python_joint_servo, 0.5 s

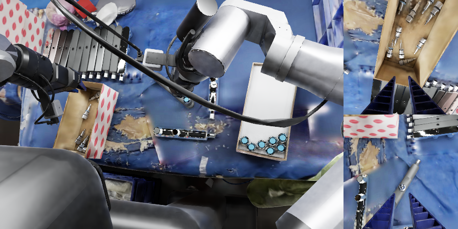R joints -71 -59 57 -109 -94 59 -114, 370 -12 109, 5 62 -79, 100 -9 -1, 28. L joints -106 88 -100 -113 -76 -70 33, 349 279 123, -1 0 -100, -17 99 0, 27. Camera 143 -204 707, 21 30 -93, 6 -96 -29
right.servo_j([-1.232, -1.026, 0.994, -1.898, -1.641, 1.031, -1.983])
right.gripper.move(0.028)
left.servo_j([-1.855, 1.532, -1.740, -1.981, -1.333, -1.216, 0.577])
left.gripper.move(0.027)

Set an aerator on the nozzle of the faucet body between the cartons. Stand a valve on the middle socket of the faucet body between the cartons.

right.servo_j([-1.155, -1.219, 0.881, -2.072, -1.733, 1.211, -1.973])
